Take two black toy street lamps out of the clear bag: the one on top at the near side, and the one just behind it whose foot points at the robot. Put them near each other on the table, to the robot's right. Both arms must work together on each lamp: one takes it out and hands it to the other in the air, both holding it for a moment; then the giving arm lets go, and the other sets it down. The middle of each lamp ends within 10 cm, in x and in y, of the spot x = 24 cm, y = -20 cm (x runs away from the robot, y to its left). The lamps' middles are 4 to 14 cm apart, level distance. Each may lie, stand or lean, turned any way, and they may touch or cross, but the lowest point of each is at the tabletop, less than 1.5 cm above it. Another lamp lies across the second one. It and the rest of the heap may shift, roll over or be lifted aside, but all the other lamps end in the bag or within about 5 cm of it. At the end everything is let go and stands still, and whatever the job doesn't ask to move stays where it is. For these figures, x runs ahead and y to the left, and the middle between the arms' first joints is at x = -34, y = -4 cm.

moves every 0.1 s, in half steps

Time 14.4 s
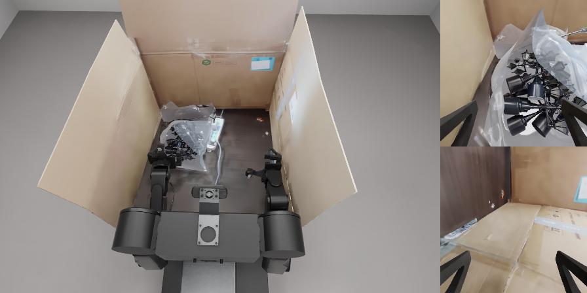C560 R552753382504537593501407537099e561777280 L437770402502539592600500498099e424778286

L502498500502500502500e500500500
L504490503505504509500e500500500
L509478506511508520500e499500504
L513466508515512527500e499500506
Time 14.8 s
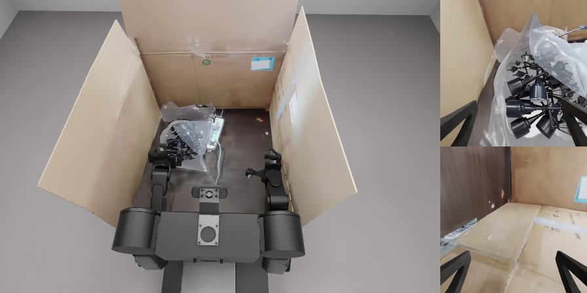C560 R552753382504537593501407537099e561777280 L437768403501536593599511494099e424778286

L525458510518518534500e498500510
L528446513523520543500e498500514
L535442510524524547500e497500516
L543450508523528551500e495500515
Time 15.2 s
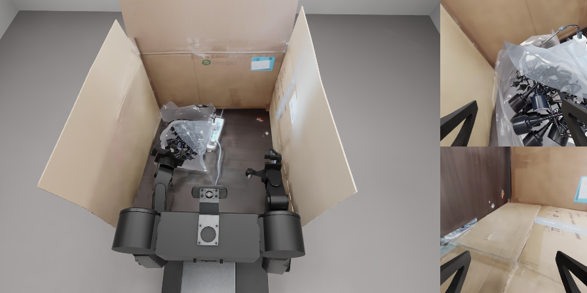C560 R552753382504537593501407537099e561777280 L443762405506525597588544483099e424778287

L544462504519528552500e493500515
L545474500513530555500e493498517
L539484497510530557500e491498519
L529492495506528556500e491498519
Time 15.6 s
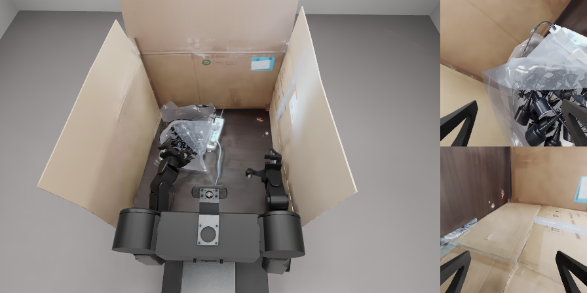C560 R552753382504537593501407537099e561777280 L451762404516525595558576470099e423778290

L522508492498526555500e491498519
L510514490495524550500e493498519
L500516490492520545500e493498517
L488518488489514541500e491498517
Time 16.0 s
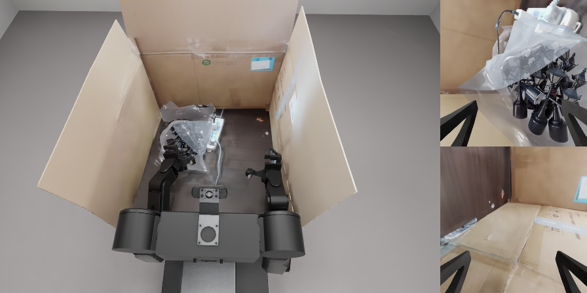C560 R552753382504537593501407537099e561777280 L452769402519538590525587458099e423778292

L482516487489510537500e491498517
L478512486488508532500e491498515
L478510486487506526500e494498513
L479500492493504519500e494498513
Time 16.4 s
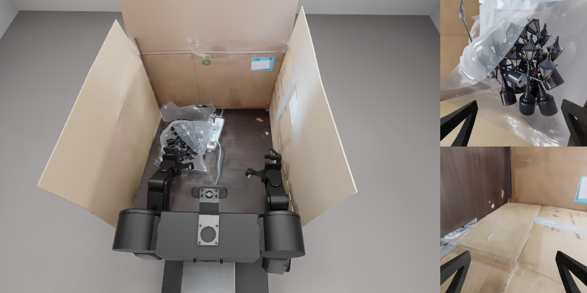C560 R552753382504537593501407537099e561777280 L446776398512554583501584445099e422778294

L485496495498502514500e494498509
L488494498498500510500e493498505
L498490500e493498505
L501484504
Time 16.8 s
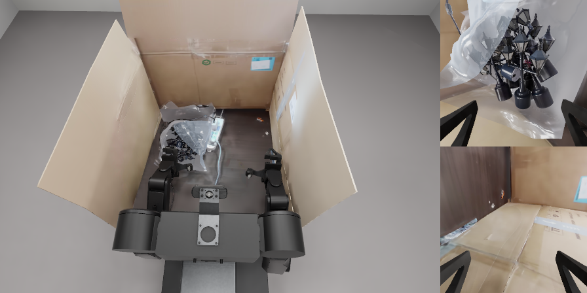C560 R552753382504537593501407537099e561777280 L444777397509558581497582442099e422778295

L501484504506502501500
L502486502
L502488500
L502492500
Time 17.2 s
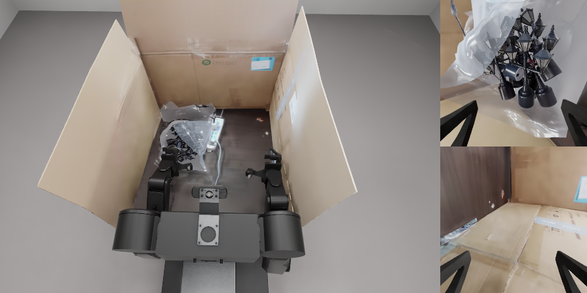C560 R552753382504537593501407537099e561777280 L444776397509556582497583444099e422777295

L502494500
hold
hold
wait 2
L500500502500502500460
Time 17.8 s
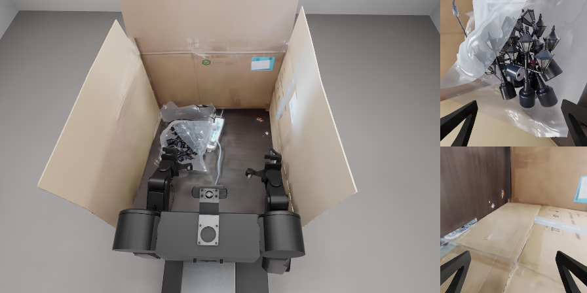C560 R552753382504537593501407537099e561777280 L444775397509556582496583444099e422777295

L500500502500502500460
L499508506496500497460
L502516511495502495460
L500530520491502492473
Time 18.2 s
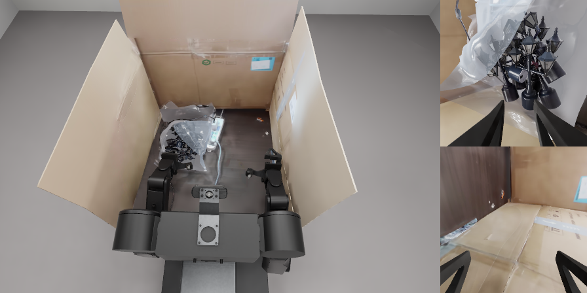C560 R552753382504537593501407537099e561777280 L445775399512556582496583444028e421777297

L493548527486502489488
L486556532483500491500
L484554534485498493500
L486542522489498494500
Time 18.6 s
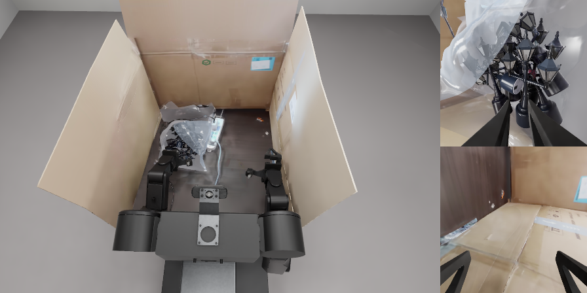C560 R552753382504537593501407537099e561777280 L446781404517560578500579439021e421777302

L489538516491498496500
L491536515492498497500
L493534519492498499500
L494528511494500499500
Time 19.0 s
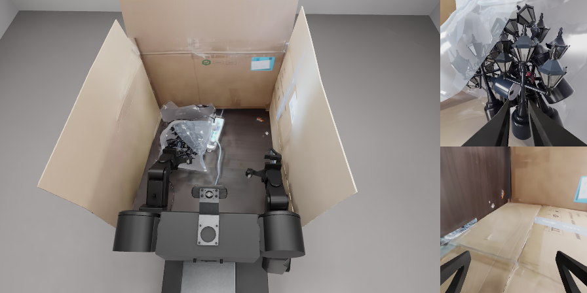C560 R552753382504537593501407537099e561777280 L445785407518562577501578437021e421776304

L494526509
L495528507
L499530508494498499500
L503526509
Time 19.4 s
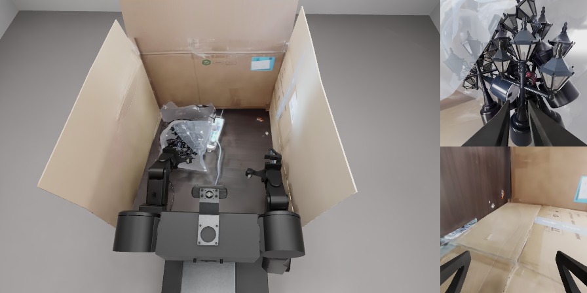C560 R552753382504537593501407537099e561777280 L444787409518562577502578437021e420776305

L505522509
L505522507
L506520503
L504518501
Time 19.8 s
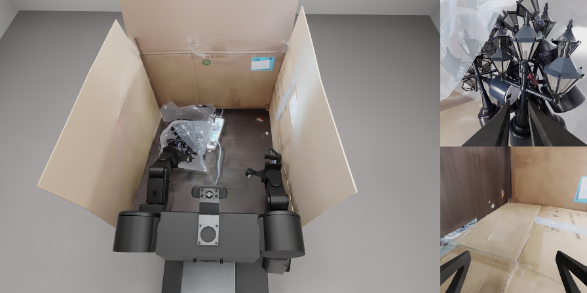C560 R552753382504537593501407537099e561777280 L444788411517562576502577437021e420776305

L504516499
L504514499
L504514499496500499479
L504514499496500499479
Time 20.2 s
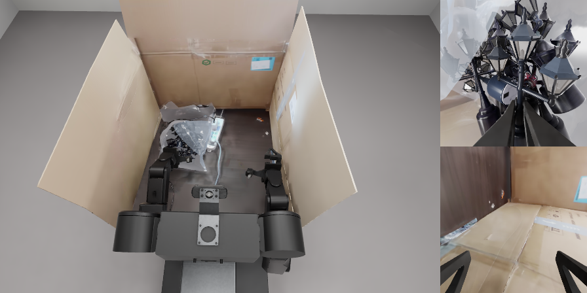C560 R552753382504537593501407537099e561777280 L444789411517562576502577436010e420776306

L502510500498500500491
L502510498498500500494
L503510496496500499494
L503508496498500500494
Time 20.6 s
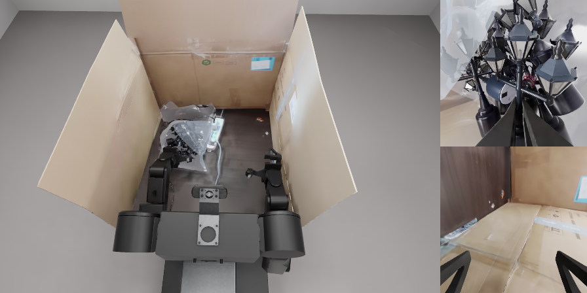C560 R552753382504537593501407537099e561777280 L444789411517562576502577436008e420776306

L502508498
L503508496
L503506496
L503504496
L503504496
L503504496
L502504498
L502504498
L501496496502500500494
L501488492504500501494
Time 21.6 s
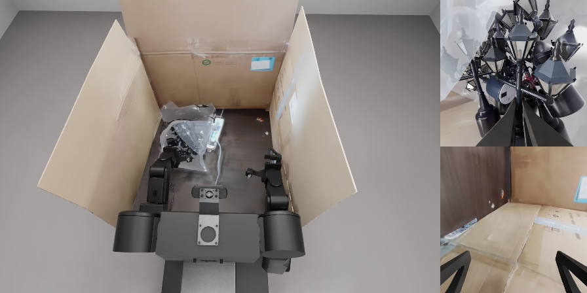C560 R552753382504537593501407537099e561777280 L445789411517562576502577437007e421776306

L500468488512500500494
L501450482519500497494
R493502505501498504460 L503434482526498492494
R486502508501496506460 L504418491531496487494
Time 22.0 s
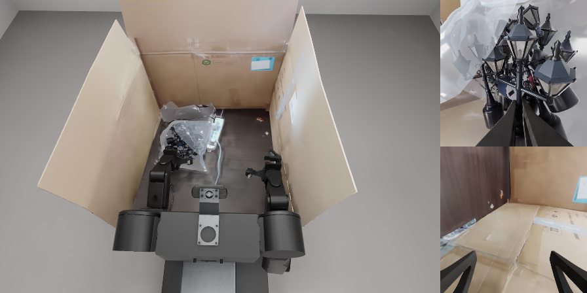C560 R552753382504536593501407536085e561777280 L446786408518557580503581441007e421777301

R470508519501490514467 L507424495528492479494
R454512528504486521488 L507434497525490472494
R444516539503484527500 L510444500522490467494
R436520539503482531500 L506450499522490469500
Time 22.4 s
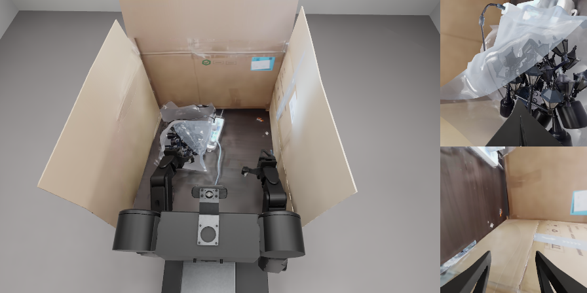C560 R543754387488532594510406533051e557778282 L451776408525539588523586455000e430779296

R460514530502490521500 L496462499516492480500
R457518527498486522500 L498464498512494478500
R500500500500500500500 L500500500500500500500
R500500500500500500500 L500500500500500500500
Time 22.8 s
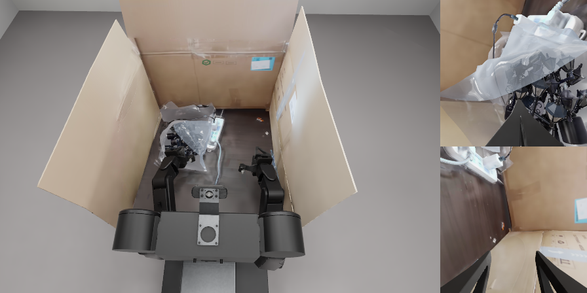C560 R538756391481531593516407534051e554779284 L454775408528535590532585457000e435779294

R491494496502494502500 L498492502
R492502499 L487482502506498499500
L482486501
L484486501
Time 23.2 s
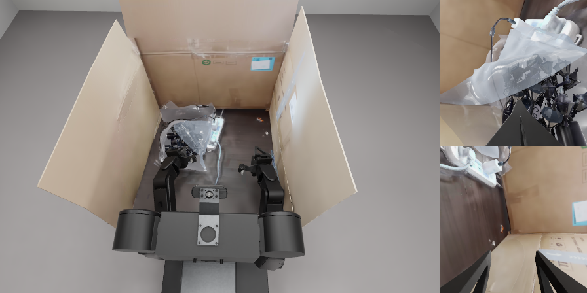C560 R537755390479530593517407533051e554779284 L455775408529534589532584457000e435779294

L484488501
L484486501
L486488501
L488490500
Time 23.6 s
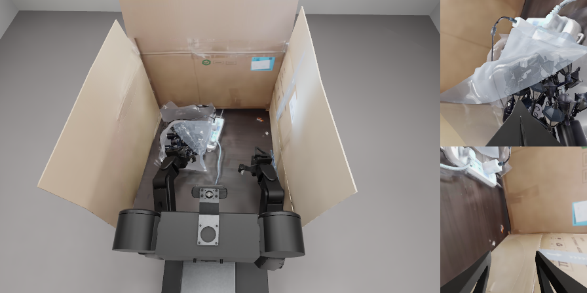C560 R537755390479530593517407533051e554779284 L455775408529534590533585458000e435779294

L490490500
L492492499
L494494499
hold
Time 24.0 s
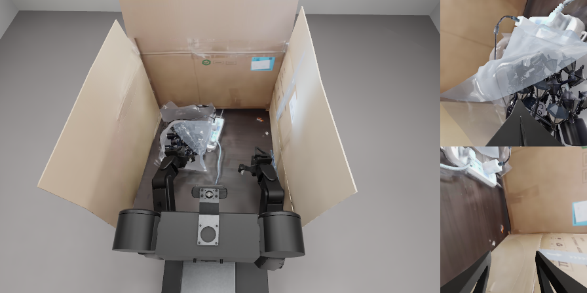C560 R537755390479530593517407533051e554779284 L454774408528533590532585459000e434779294

hold
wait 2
L494502499498500502522
L491502496493502503522
L477500494490502510518
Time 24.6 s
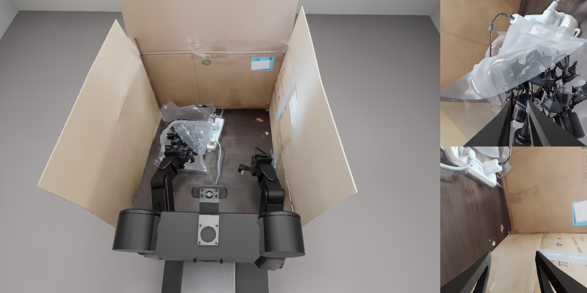C560 R537755390479530593517407533051e554779284 L453776407528538588530584454020e433779294

L465494494489502516500
L458490495487502518500
L459482501489502518500
L466474506495502515500e462492532
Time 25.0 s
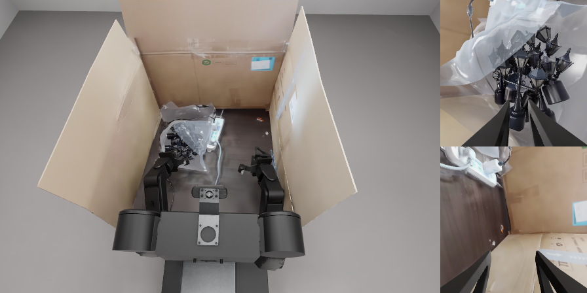C560 R537755390479530593517407533051e554779284 L446779403525551582521580444021e427778296

L480478509501500508500
L489484506499502506500
L493490505495502505500
L486482510499500508500
